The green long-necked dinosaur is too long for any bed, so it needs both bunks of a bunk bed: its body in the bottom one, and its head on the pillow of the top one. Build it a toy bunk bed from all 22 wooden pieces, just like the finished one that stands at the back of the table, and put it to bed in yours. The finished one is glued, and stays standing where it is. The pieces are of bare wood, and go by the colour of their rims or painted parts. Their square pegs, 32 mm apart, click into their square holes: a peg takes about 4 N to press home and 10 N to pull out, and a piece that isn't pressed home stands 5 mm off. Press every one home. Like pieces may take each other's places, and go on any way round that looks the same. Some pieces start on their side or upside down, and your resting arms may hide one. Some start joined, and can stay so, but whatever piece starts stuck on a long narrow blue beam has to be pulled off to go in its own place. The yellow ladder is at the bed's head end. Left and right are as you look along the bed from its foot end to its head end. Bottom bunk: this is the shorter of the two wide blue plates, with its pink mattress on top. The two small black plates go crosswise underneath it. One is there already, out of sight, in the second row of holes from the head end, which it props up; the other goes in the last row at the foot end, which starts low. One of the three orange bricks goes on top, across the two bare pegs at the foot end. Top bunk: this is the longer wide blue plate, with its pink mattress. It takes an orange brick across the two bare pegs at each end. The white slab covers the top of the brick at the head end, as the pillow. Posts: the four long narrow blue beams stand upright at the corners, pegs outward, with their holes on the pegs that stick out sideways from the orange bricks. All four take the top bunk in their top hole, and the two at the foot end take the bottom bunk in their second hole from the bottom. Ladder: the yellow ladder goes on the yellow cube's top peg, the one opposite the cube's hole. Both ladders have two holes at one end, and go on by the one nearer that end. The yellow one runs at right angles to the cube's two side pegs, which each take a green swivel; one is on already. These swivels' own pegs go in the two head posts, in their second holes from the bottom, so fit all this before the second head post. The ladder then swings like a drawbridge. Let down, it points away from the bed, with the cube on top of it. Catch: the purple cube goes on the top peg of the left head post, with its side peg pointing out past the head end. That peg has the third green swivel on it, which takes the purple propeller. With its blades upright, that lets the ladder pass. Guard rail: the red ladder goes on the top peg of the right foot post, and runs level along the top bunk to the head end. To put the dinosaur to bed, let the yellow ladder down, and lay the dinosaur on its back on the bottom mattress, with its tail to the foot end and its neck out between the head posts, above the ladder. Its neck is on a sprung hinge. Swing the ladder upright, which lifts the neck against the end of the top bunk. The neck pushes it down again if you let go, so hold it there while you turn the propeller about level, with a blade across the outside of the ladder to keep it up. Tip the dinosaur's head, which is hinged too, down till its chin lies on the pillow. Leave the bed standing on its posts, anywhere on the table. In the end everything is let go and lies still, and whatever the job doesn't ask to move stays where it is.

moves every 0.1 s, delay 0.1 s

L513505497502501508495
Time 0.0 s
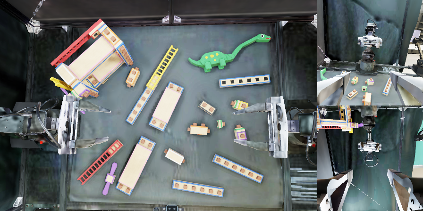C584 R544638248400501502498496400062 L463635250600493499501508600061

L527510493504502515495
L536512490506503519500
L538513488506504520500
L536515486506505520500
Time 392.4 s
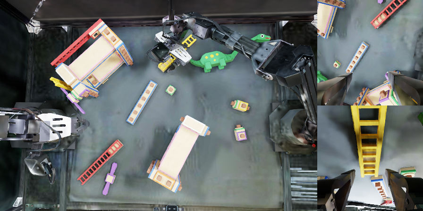C584 R496704310459580457570498429053 L436651251531595500595469502054

R510441513502501502484
R515435512502500501484
R528437504505498500490
R540443494507496498500
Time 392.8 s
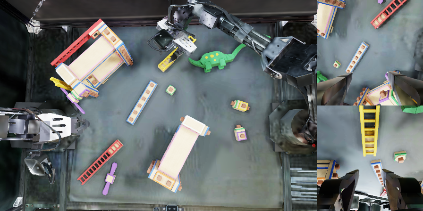C584 R501686313459581458571499429038 L436651251531595500595469502054

R544461485508495497500
R542478481507494497500
R541489479507494497500
R528495486505496498500
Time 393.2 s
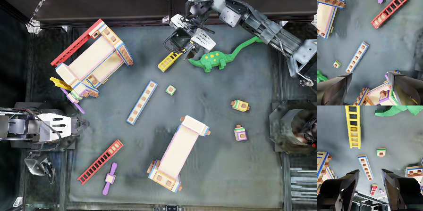C584 R515675307464585462576502434038 L437651251531595500595469502054

R528497486504496498500
R532499483504496497500
R537499479505495496500
R527499486504496497500
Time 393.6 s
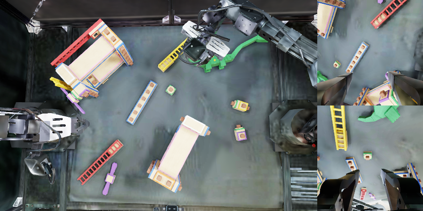C584 R523674303468588464579504438038 L437651251531595500595469502054

R528502485504496497500
R533505482504495497500
R538505479504494497500
R527504485503496497500
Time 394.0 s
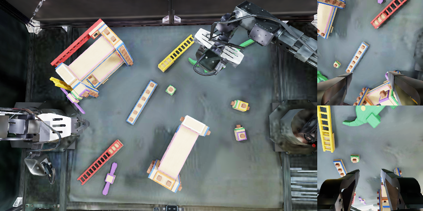C584 R534674297472590467582505443038 L437651251531595500595469502054

R528506485503496497500
R532509482503495497500
R538511478504494496500
R528509485502496497500
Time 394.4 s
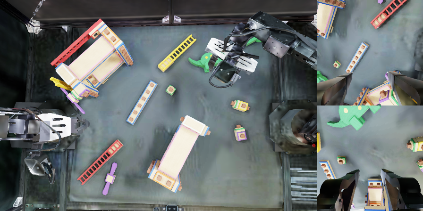C584 R545675291477592470586505449038 L437651251531595500595469502054

R528510485502495497500
R531513482502495496500
R537515479503494495500
R527512485502496496500
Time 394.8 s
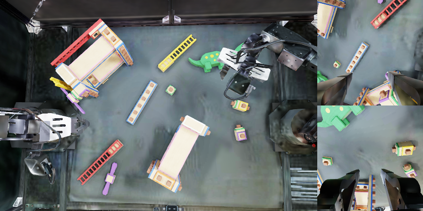C584 R555677285481594472589505454038 L437651251531595500595469502054

R527514484502495496500
R531516482501494496500
R533517480502493496500
R527515484501495496500
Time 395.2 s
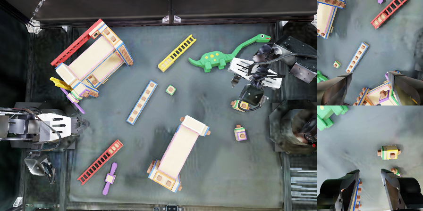C584 R564680280484595474592504460038 L437651251531595500595469502054

R521517487501496496500
R516519488500497497500
R513520489499497497500
R511518490499497497500
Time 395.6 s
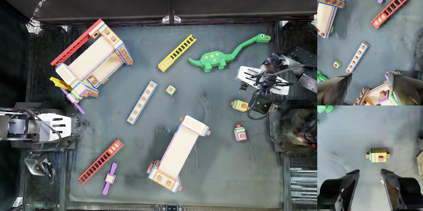C584 R570684277486596476593504463038 L437651251531595500595469502054

R510515492499498497500
R509514492500498497500
R509513492499498497500
R508513493499498497500
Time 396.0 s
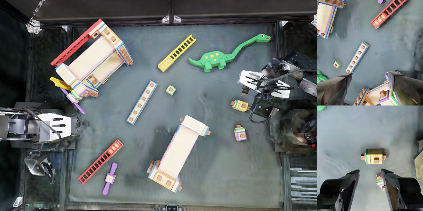C584 R572687275487596476593504464038 L437651251531595500595469502054

R509513493499497497500
R508512494499498497500
R506510494499498497500
R505508496499498497500
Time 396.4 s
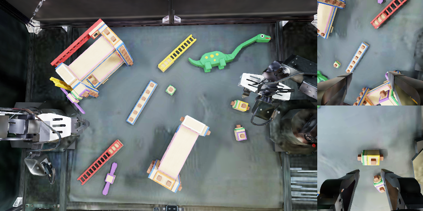C584 R573689274488596477594503465038 L437651251531595500595469502054

R504507496499499497500
R504507496498499498500
R504506497
R503505497
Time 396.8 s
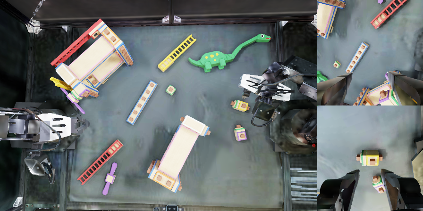C584 R574689274489596476594503466038 L437651251531595500595469502054

R502504499
R501502499
hold
hold
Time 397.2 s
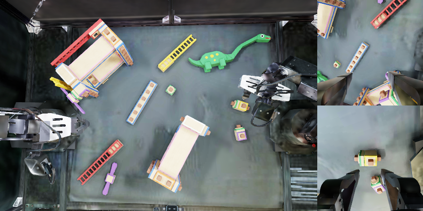C584 R574690273490596475594501466038 L437651251531595500595469502054

hold
R500511497
R499519494
R498517495
R498515495
R498515496
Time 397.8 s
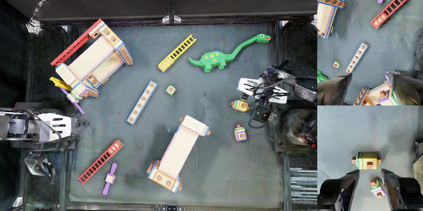C584 R574695272490596475594501466038 L437651251531595500595469502054

R498514496
R498512496
R498509497
R498508497
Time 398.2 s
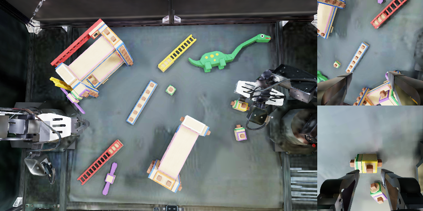C584 R574700270490596475594501466038 L437651251531595500595469502054

R498508498
R499508498
R499508497
R499505498
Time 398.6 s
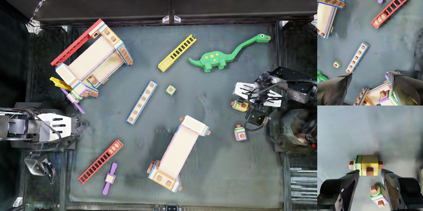C584 R573703270490596475594501466038 L437651251531595500595469502054

R499502499
hold
hold
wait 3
R500500499501500500463
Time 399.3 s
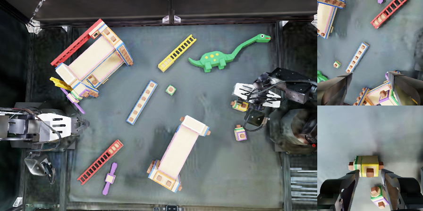C584 R573704270490596475594501466038 L437651251531595500595469502054

R500500500501500500463
R500500500500499500476
R500500501500500500488
R500500500500500499488
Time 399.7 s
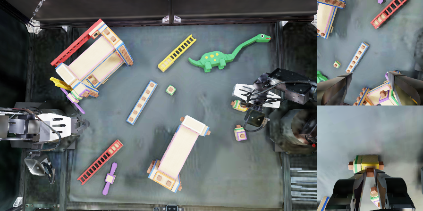C584 R573704269490596475594501467013 L437651251531595500595469502054

R500500501500500499488
hold
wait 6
R499490500
R498481501
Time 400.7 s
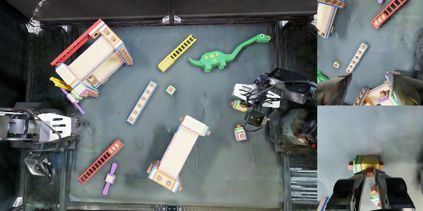C584 R573703269492596475594500467013 L437651251531595500595469502054

R495470502501500503490
R493464502503499504490
R481467505507496510490
R470473508510493514490
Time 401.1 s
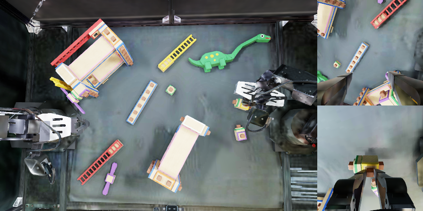C584 R572695270489597477595503468013 L437651251531595500595469502054

R462477509512491517490
R459479509513491519490
R458477507513491520490
R458475506513491520490
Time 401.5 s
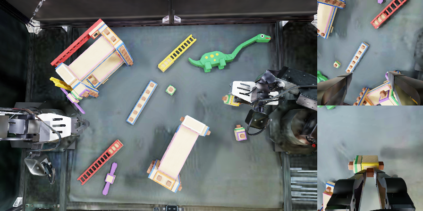C584 R559687273471595489594527481013 L437651251531595500595469502054

R471482504508495514490
R472480503508495513490
R468476503509494515490
R473478502508495513490
